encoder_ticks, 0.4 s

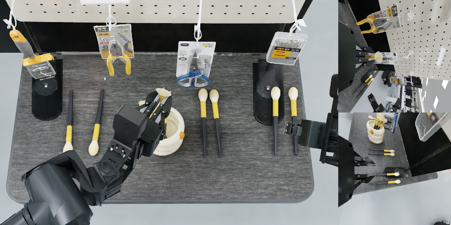R joints -28 -44 24 -84 -91 62 -28, 527 -275 145, 44 29 -85, 2 -95 -32, 23. L joints -19 33 -44 -116 42 27 27, 526 23 282, 88 -42 -23, -44 -90 -5, 8. Camera 132 -9 1143, 39 2 -92, 5 -100 0
1733,1548,2322,1094,1012,2750,1728,23,1829,2422,1545,726,2522,2352,2355,8

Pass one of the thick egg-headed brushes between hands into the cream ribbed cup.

1753,1559,2390,1123,1199,2618,1806,24,1839,2383,1564,811,2570,2349,2336,0
